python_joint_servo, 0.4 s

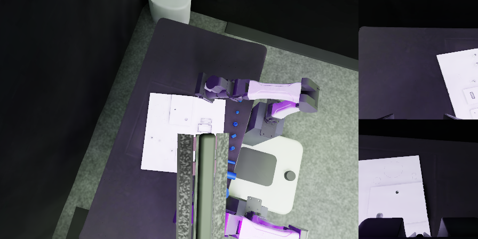R joints 3 81 57 -20 0 0, 372 -232 121, 72 3 -69, 5 -100 1, 9. L joints 0 72 71 -41 1 1, 334 245 212, 74 -2 -68, -3 -100 0, 73. Camera 382 144 1338, 5 -20 -98, -97 -25 1
right.servo_j([0.049, 1.407, 0.997, -0.349, 0.004, -0.001])
right.gripper.move(0.009)
left.servo_j([-0.006, 1.260, 1.236, -0.722, 0.011, 0.016])
left.gripper.move(0.073)

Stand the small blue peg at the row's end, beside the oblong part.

right.servo_j([-0.194, 0.971, 0.732, -0.552, 0.004, 0.005])
right.gripper.move(0.000)
